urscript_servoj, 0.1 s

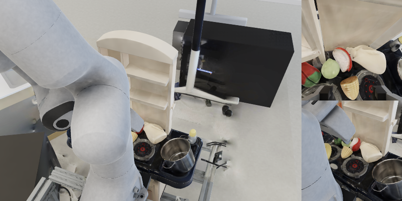R joints -68 -27 147 -172 127 189 15, 175 36 79, 30 -39 -87, -34 -89 29, 48. Camera -337 -205 732, 69 21 -70, 29 -96 0
servoj([-1.1926, -0.4754, 2.5576, -2.9972, 2.2153, 3.2988, 0.2617])
rq_move(99)

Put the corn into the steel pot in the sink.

servoj([-1.2349, -0.4811, 2.5718, -2.9843, 2.2516, 3.2906, 0.1929])
